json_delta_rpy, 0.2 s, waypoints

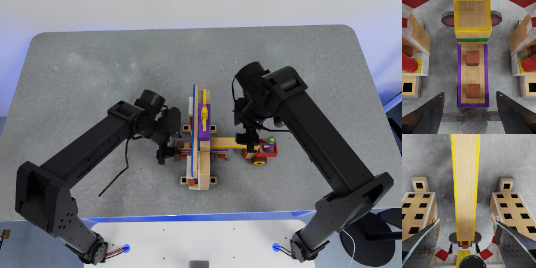R 301 -111 197, 1 26 -97, -100 3 0, 52. L 305 64 97, 0 -51 -86, -100 2 -1, 52. Camera 5 -8 847, 41 0 -91, -1 -100 0

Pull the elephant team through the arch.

{"right": {"position": {"x": 0.1, "y": 0.1, "z": 0.2}, "rotation": {"roll": 0.0, "pitch": -0.1, "yaw": 0.0}, "grip": 0.58}, "left": {"position": {"x": -2.1, "y": -4.5, "z": -12.9}, "rotation": {"roll": 0.1, "pitch": 0.4, "yaw": 0.1}, "grip": 0.60}}
